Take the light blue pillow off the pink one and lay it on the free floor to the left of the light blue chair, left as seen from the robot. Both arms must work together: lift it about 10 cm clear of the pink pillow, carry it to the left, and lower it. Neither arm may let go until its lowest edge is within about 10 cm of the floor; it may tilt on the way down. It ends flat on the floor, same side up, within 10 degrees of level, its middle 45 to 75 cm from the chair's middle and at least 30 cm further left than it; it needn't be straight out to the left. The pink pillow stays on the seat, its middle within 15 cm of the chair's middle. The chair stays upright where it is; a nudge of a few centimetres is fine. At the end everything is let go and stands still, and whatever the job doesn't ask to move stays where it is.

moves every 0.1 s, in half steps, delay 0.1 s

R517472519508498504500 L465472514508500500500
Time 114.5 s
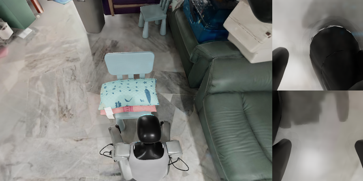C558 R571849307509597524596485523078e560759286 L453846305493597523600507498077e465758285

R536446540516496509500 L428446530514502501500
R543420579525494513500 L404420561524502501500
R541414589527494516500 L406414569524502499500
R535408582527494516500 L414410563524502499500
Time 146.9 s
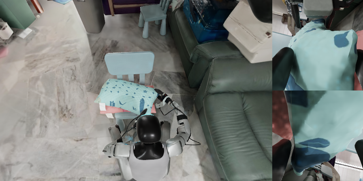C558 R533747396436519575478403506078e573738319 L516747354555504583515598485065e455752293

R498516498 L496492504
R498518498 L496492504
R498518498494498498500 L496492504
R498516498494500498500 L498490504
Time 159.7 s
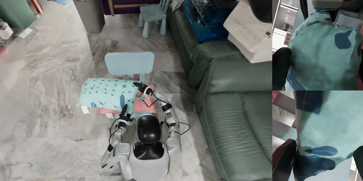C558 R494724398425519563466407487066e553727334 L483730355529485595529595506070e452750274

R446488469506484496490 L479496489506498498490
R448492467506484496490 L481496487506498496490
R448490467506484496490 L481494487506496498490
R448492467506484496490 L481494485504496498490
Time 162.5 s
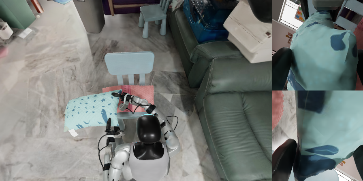C558 R458726378416531544456414476066e533722333 L459734334503480598539590517068e462737245

R461510454500486494490 L487502477501498490490
R461510454500484492490 L487502475501498490490e517486485
R461510452500484492490 L489502477501498490490
R465514454498486492490 L489504477501500490490
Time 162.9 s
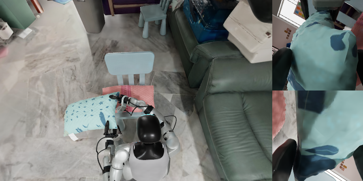C558 R454729374416535542452415476066e531722332 L456735331500481598543589517068e464734243

R465518454496486492490 L491506477499500490490
R465516452496486492490 L489506475499500488490
R467516454498486492490 L489506475499500488490
R469516452498486494490 L491506475499500488490
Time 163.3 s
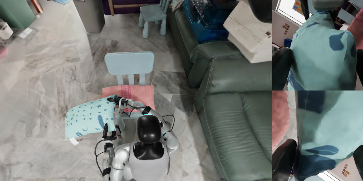C558 R451732371418541540448417478066e528722331 L454738327498483599547587516067e466731241

R467516452498486494490 L491506475499500488490
R469516452496486494490 L493506476499500488490
R469518452496486494490 L493506476499500488490
R471514452496486494490 L495504476499498488490
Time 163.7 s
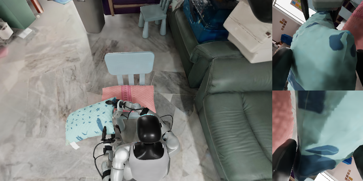C558 R448736367419546537445419479065e525722330 L453740323495486599551585514067e467729239

R473516452496486494490 L495504476499498488490
R473516450496486494490 L495506476497498488490
R475518450496486496490 L495506476497500490490
R475518448494486496490 L497506476497498490490
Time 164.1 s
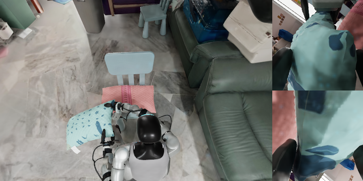C558 R446740363420550534442421480065e523723328 L452742319493489599554583513067e469726238

R475518446494484496490 L499506476497498490490
R475518446494484496490 L500506474497496490490
R475518446492484498490 L499506476497498490490
R477520445492482498490 L502506474494498492490
